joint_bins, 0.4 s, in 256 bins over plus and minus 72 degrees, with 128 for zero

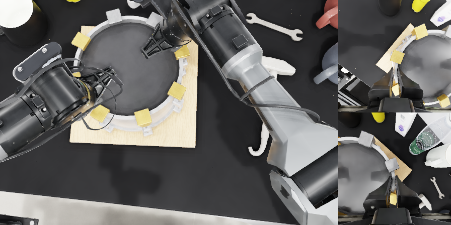R joints 36 122 -115 0 70 -7, 401 -1 136, 24 22 -95, 70 -72 1, 8. L joints -43 87 -68 15 67 -89, 267 139 135, 25 6 -97, 66 -74 12, 9. Camera 101 -26 800, 22 2 -97, 8 -100 0

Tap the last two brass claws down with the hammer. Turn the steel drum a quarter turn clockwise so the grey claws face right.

133 121 139 119 128 159 0 135 131 124 127 128 159 0
